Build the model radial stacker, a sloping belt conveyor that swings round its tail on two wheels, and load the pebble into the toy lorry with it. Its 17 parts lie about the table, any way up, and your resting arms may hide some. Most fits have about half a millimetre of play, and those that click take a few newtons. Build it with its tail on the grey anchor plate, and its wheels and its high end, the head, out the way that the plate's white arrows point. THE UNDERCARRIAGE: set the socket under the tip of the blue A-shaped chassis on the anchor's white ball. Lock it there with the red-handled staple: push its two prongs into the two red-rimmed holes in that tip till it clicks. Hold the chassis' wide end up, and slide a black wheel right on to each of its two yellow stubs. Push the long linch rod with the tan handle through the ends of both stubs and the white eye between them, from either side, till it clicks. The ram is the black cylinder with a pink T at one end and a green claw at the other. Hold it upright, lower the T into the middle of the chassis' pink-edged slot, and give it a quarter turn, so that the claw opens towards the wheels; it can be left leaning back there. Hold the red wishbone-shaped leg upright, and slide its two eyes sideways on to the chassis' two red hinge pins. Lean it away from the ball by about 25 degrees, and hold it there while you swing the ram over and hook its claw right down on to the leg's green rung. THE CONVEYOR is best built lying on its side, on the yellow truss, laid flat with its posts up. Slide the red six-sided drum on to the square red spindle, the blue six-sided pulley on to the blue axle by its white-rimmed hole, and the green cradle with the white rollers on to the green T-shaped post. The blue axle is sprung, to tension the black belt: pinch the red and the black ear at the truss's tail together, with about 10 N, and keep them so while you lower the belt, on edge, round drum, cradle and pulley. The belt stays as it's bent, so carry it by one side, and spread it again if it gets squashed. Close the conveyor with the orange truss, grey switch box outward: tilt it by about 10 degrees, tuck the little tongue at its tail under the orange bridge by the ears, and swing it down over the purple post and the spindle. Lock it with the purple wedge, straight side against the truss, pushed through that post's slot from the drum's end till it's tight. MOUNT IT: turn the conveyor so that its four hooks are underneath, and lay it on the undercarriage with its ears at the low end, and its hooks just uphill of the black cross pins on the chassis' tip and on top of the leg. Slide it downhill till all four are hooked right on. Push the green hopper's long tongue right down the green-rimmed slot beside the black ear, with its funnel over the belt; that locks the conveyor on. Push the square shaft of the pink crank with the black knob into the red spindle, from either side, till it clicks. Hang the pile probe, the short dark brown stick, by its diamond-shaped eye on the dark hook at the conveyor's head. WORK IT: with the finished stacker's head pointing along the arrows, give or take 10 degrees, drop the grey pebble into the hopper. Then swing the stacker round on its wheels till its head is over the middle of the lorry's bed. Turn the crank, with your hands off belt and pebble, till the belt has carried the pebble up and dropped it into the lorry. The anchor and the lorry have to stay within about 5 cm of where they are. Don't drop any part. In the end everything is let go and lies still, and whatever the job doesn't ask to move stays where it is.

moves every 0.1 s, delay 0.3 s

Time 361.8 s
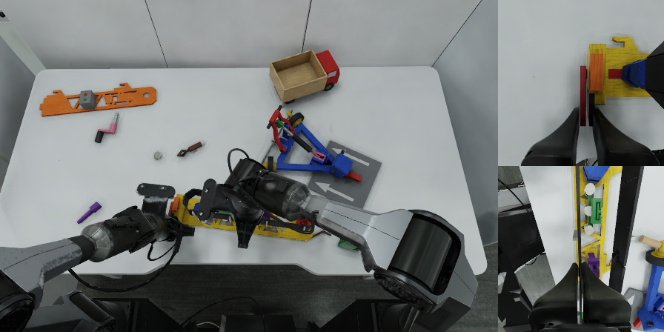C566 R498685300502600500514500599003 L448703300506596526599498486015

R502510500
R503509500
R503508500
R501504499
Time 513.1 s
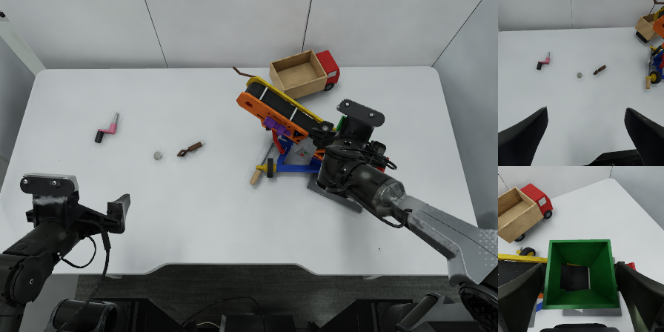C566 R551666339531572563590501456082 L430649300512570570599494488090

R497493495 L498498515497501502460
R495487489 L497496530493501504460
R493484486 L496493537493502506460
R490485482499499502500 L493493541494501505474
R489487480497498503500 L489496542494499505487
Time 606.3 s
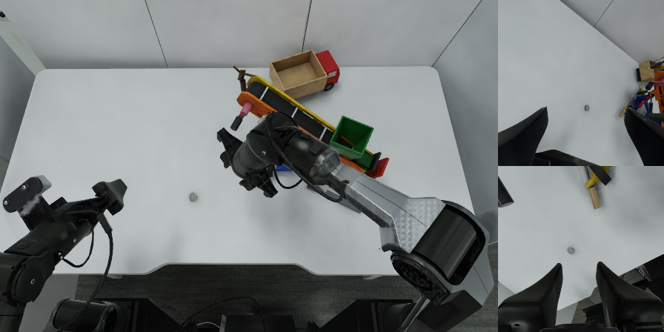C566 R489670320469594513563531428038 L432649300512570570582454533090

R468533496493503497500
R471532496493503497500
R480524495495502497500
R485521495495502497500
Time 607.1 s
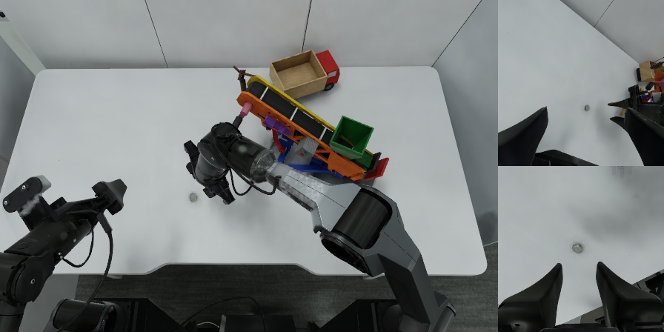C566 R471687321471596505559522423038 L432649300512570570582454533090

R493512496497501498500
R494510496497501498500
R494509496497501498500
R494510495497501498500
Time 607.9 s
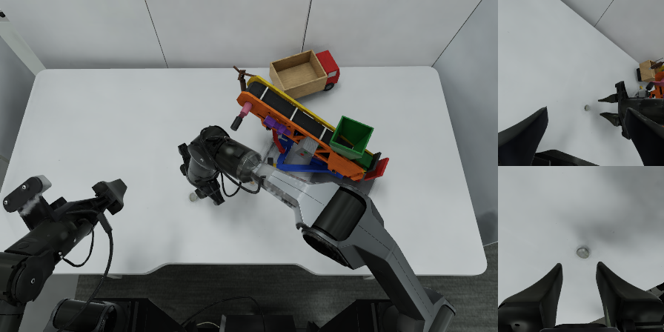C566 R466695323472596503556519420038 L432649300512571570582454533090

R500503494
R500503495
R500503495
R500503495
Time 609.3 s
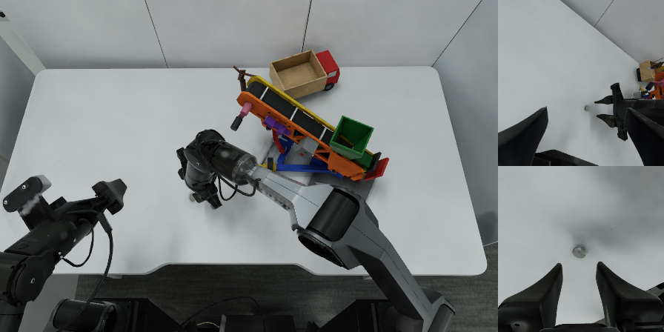C566 R465698321474597501556516419038 L432649300512570570582454533090

R495515499
R496512499
R496511499
R496510500
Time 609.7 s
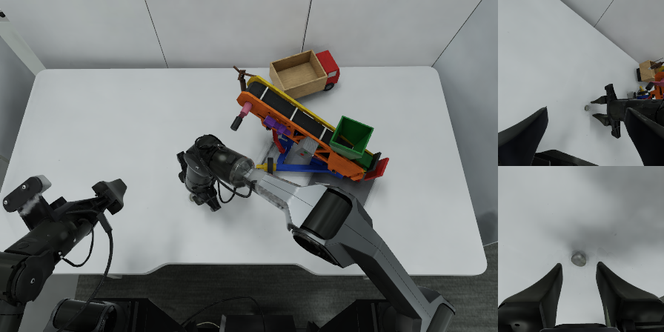C566 R464703321474597501556516419038 L432649300512570570582454533090

R496511500
R496509500
R496506500
R495504500
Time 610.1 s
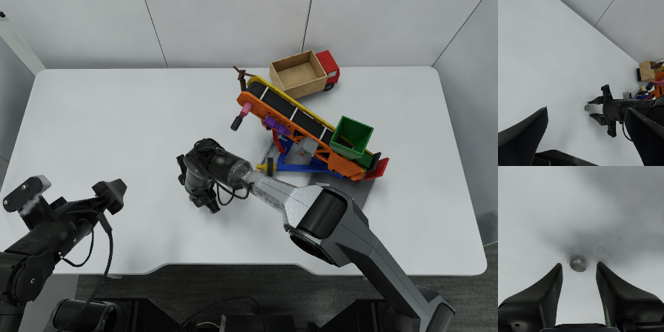C566 R463706321475597501556516419038 L432649300512570570582454533090

R496502501500499501491
R496501501500499501491
R497500500
hold
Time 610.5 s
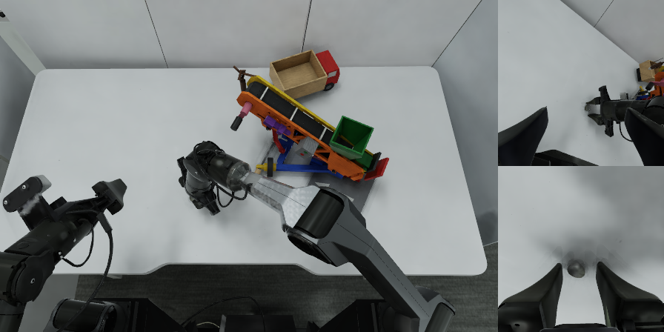C566 R463709321475597501556515419036 L432649300512570570582454533090

hold
hold
R499499500500500501471
R499500500500500501471
R500500500500500500483
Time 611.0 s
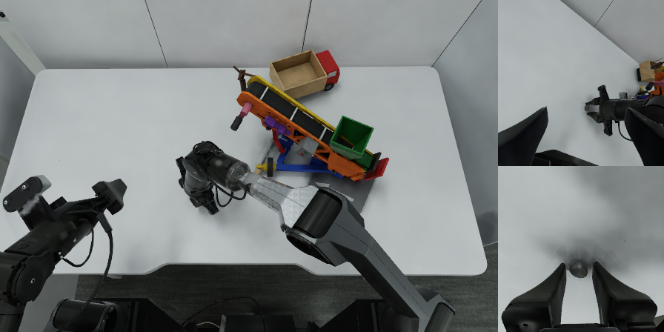C566 R462709321474597501556516419029 L432649300512570570582454533090

R500500500501500500483
R501500500500500500483
hold
hold
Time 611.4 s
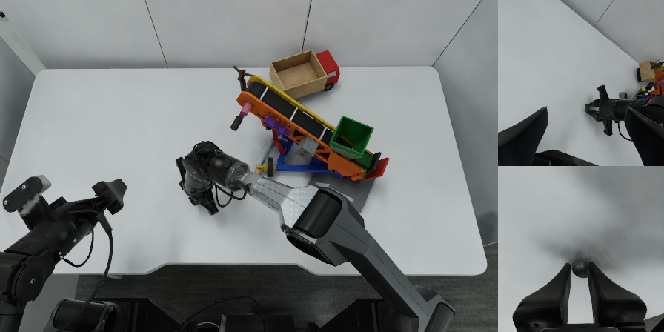C566 R462709321474597500557516419018 L432649300512570570582454533090

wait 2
R500486500
R501472500
R502453501502501503490
R501436503503502506490
R505427507505504509490
R512427509504506510490
R522431512504508510490
R529434516503510510490
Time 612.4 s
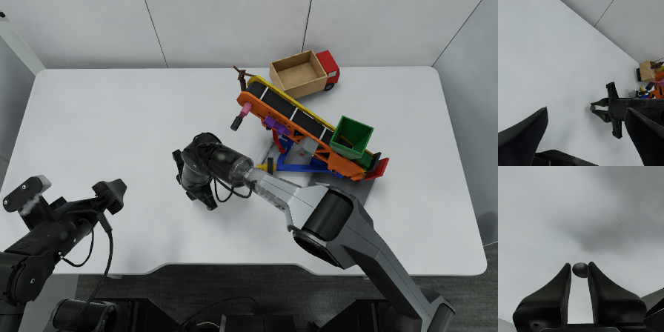C566 R461696321470595503556520420018 L432649300512571570582454533090

R537439519502512509490
R541442521502513509490
R546447521502514508490
R550451520502515508490
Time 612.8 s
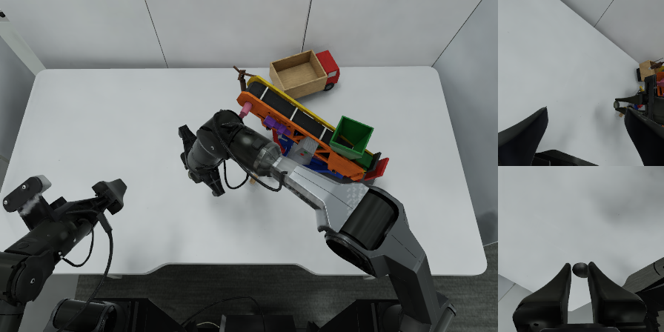C566 R468674325461591510547530417018 L432649300512571570582454533090

R554455518501516507490
R557459518501516507490
R553466515501515507490
R548473511500514506490
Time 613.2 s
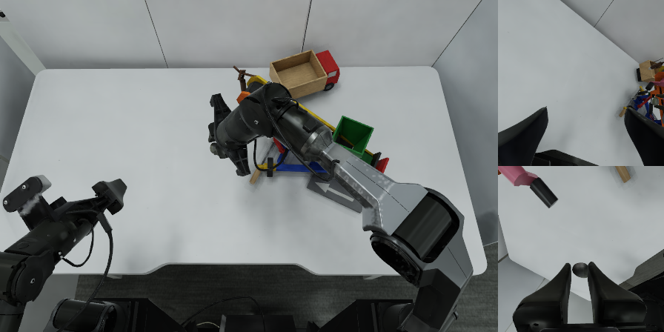C566 R482657332455587519532536412018 L432649300512571570582454533090

R543478509500513505490
R529484506500509504490
R530486505501509503490
R534486505500511504490
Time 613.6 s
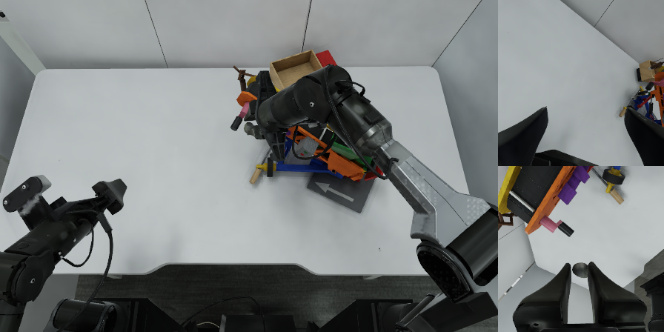C566 R499646336453584528515538409018 L432649300512571570582454533090

R541485506500513504490
R531487506501510504490
R532489504500511504490
R536491503500512504490
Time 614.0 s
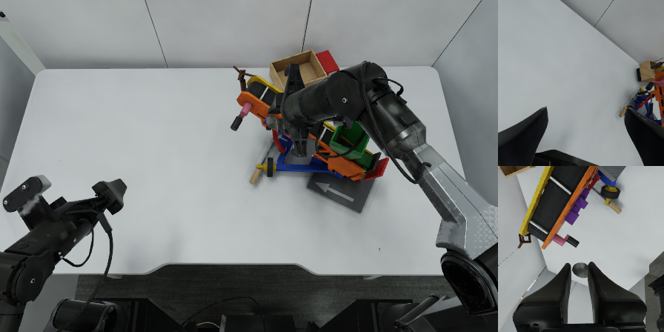C566 R510643337454583532504538408018 L432649300512571570582454533090

R542491503499514504490
R532492503500511503490
R532495502499512504490
R536499500498513504490
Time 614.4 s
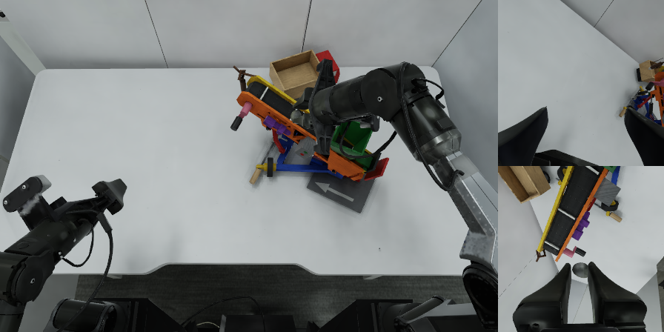C566 R522640338456582537492538408018 L432649300512571570582454533090

R542501500497516504490
R531499501499512503490
R529504500497512503490
R531510500495513504490
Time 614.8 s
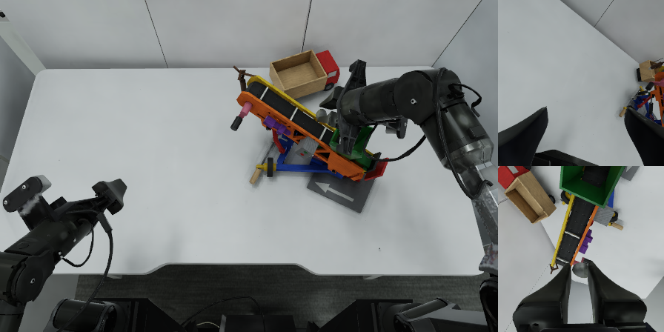C566 R533640338459581541479535409018 L432649300512571570582454533090

R534514500494515504490
R528523501491513504490
R521530502489512504490
R515533503488510504490
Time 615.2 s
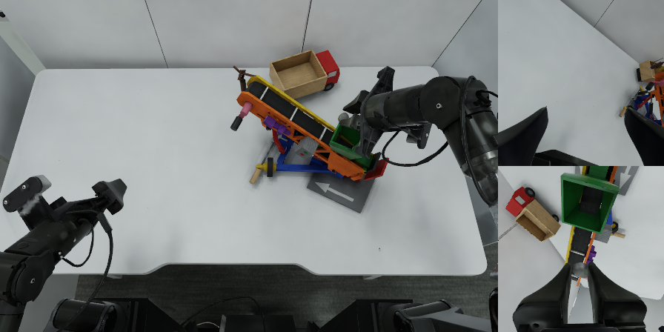C566 R544643338463583542466530411018 L432649300512571570582454533090

R508534506491507503490
R503531507494504502490
R500525508497503501490
R499517507
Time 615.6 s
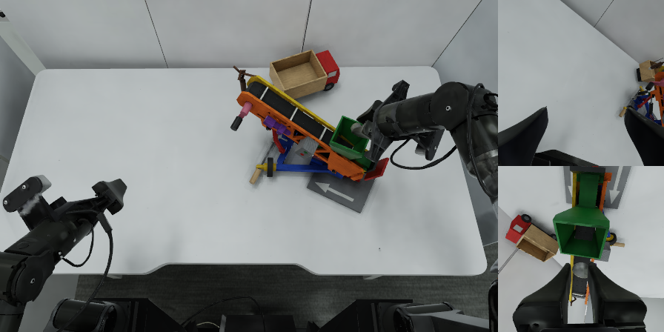C566 R551652337465586537455519413018 L432649300512571570582454533090

R499514507
R499513506
R499513505
R499512505
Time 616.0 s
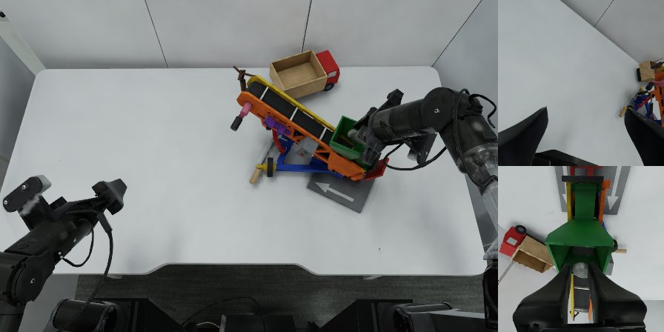C566 R551659339465587535452516414018 L432649300512571570582454533090

R498511504
R498511504
R498512504
R498509504
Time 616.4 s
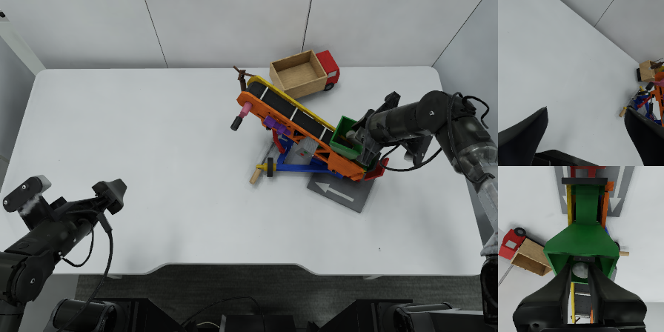C566 R551663340465587535452516414018 L432649300512571570582454533090

R498506503
R498503502
R498503501
R498503501
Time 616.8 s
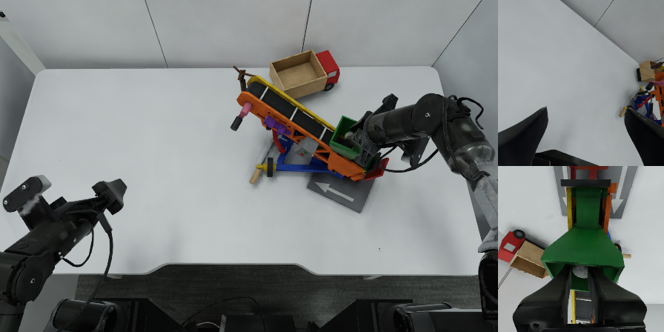C566 R551665340465587536451516414018 L432649300512571570582454533090

R499502501
hold
hold
hold
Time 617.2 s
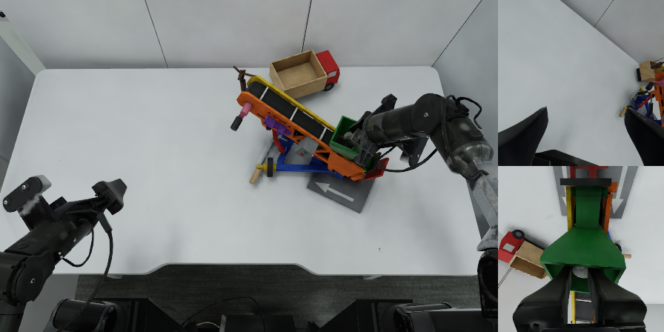C566 R551666341465587535451515414018 L432649300512571570582454533090

R500499501500500500514
R500499501500500500509
R500499500500500500506
hold
hold
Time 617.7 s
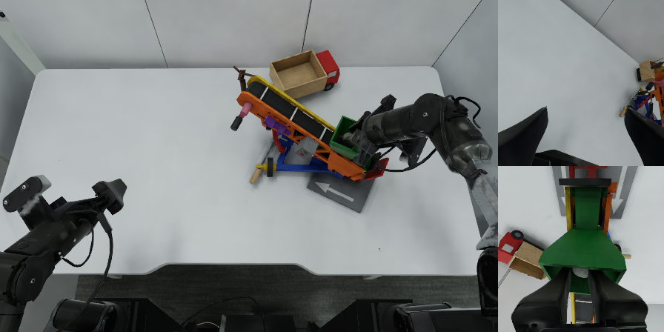C566 R551666341465587535451515414024 L432649300512571570582454533090

hold
hold
hold
hold
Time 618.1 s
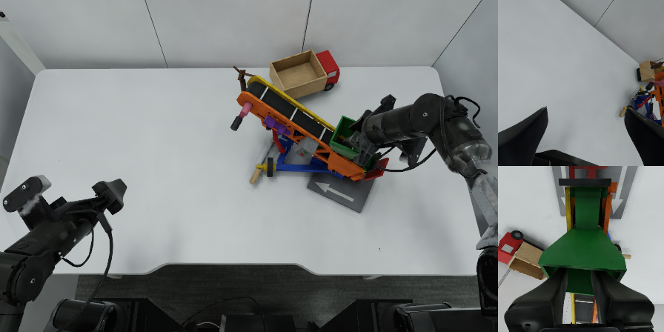C566 R551666341465587535451515414027 L432649300512571570582454533090

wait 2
R505488495
R509477491
R511470488502498499500
R513467488504496498500
R510473492508490496540
R507479496511485495540
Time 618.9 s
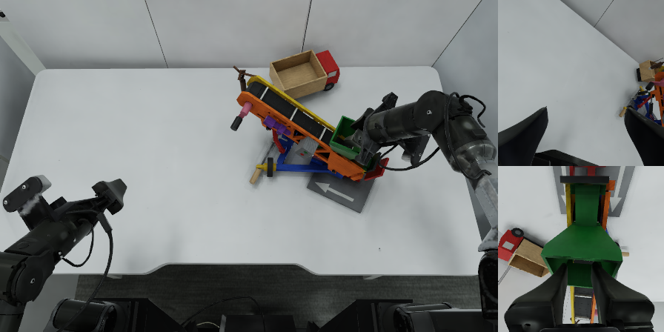C566 R551662340464587534452515413027 L432649300512571570582454533090

R503483498513482493538
R502484499514481493518
R500484499514480493506
R499484500515480493500
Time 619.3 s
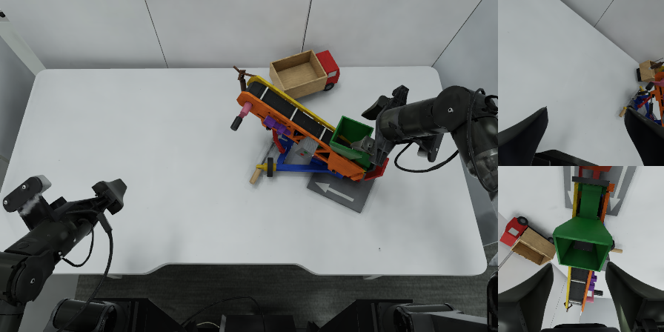C566 R553655337463585537463522410066 L432649300512571570582454533090

R499485500515480493500
R499486500515481493500
R499487501515481493500
R499488501515481493500
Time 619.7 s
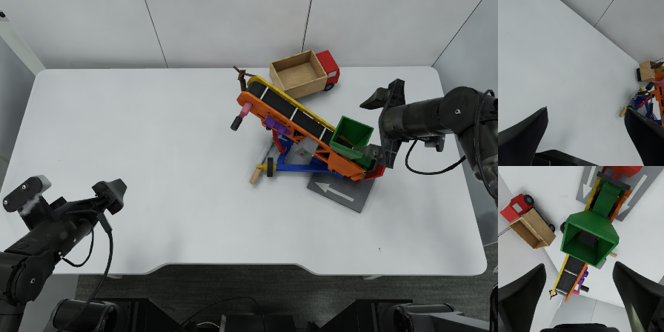C566 R552651337460583539486537408077 L432649300512571570582454533090

R499489501515481492500
R499489502515482492500
R499490502515482492500
R499491502516482492500
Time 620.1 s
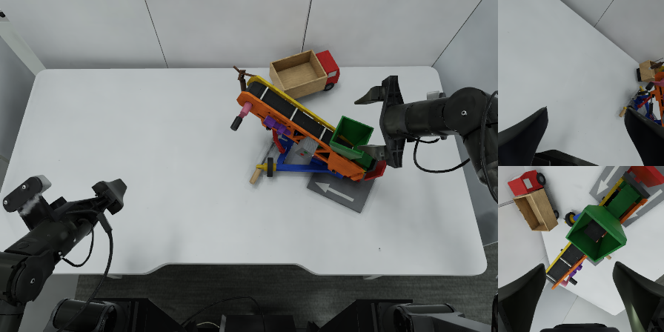C566 R551648337457580541509550414077 L432649300512571570582454533090

R499491502516482492500
R499492502516482491500
R499494502515482491500
R499494502515482491500
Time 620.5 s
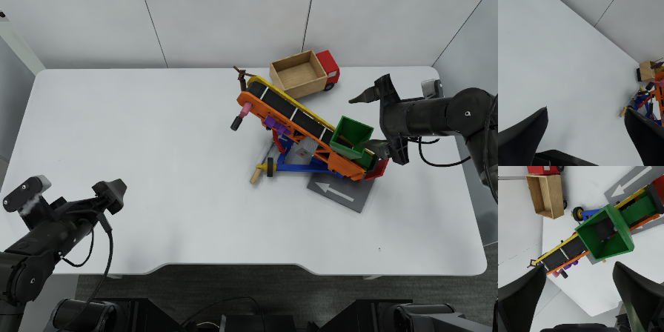C566 R549646337454578543531560426077 L432649300512571570582454533090

R498495502515482491500
R499495502515482491500
R499496503515482491500
R499497503515482491500
